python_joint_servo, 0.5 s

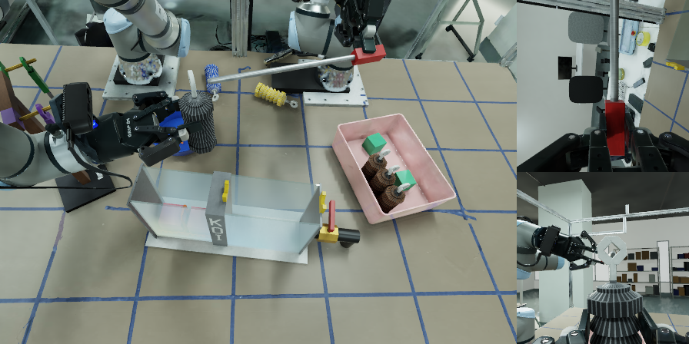R joints 82 -54 60 13 -26 161, 552 -73 427, -27 95 15, 96 27 1, 52. L joints -103 -66 -127 -7 108 -281, 459 215 494, 94 10 -34, -33 -11 -94, 20. Camera 874 6 796, -50 7 -87, 2 100 7
right.servo_j([1.429, -0.934, 1.043, 0.220, -0.446, 2.815])
right.gripper.move(0.052)
left.servo_j([-1.803, -1.152, -2.218, -0.125, 1.883, -4.904])
left.gripper.move(0.020)

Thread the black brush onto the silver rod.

right.servo_j([1.461, -0.922, 1.028, 0.235, -0.422, 2.796])
right.gripper.move(0.012)
left.gripper.move(0.000)
